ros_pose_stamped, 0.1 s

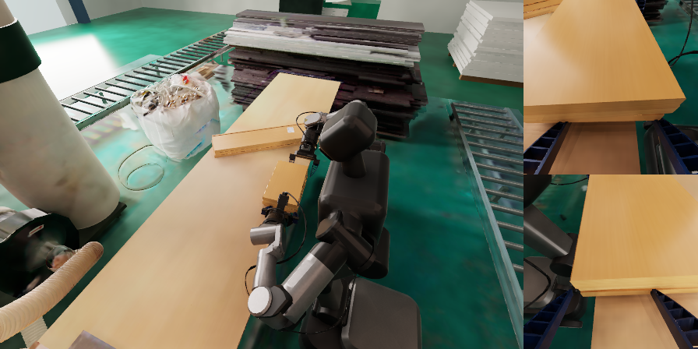R 238 -330 16, -3 82 -57, 100 4 0, 102. L 247 -45 14, 5 -86 -51, -100 -6 -1, 102. Camera 67 671 922, 27 -68 -68, -93 -37 0
right_pose: {position: {x: 0.2383, y: -0.3296, z: 0.0164}, orientation: {x: -0.613, y: -0.639, z: -0.324, w: 0.335}}
right_gripper: {position: 0.1022}
left_pose: {position: {x: 0.2465, y: -0.0448, z: 0.0139}, orientation: {x: 0.630, y: -0.598, z: 0.362, w: 0.338}}
left_gripper: {position: 0.1022}

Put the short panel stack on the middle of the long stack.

right_pose: {position: {x: 0.2338, y: -0.3317, z: 0.0168}, orientation: {x: -0.610, y: -0.641, z: -0.322, w: 0.337}}
left_pose: {position: {x: 0.2390, y: -0.0529, z: 0.0167}, orientation: {x: 0.626, y: -0.598, z: 0.364, w: 0.344}}
